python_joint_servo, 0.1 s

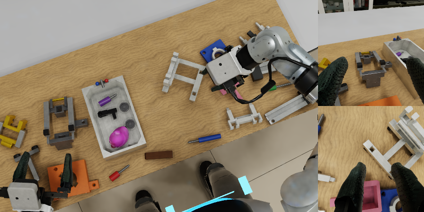R joints -46 -61 43 15 22 2 72, 308 -141 104, 7 60 -79, 98 11 17, 32. L joints 37 60 38 -26 -61 17 -28, 266 245 159, 88 -42 -22, -42 -91 4, 74. Camera 85 78 951, 24 -10 -97, -38 -92 0
right.servo_j([-0.807, -1.065, 0.749, 0.260, 0.378, 0.035, 1.265])
right.gripper.move(0.032)
left.servo_j([0.642, 1.053, 0.659, -0.451, -1.061, 0.292, -0.488])
left.gripper.move(0.074)

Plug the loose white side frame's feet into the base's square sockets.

right.servo_j([-0.861, -1.049, 0.776, 0.391, 0.306, -0.193, 1.410])
right.gripper.move(0.031)
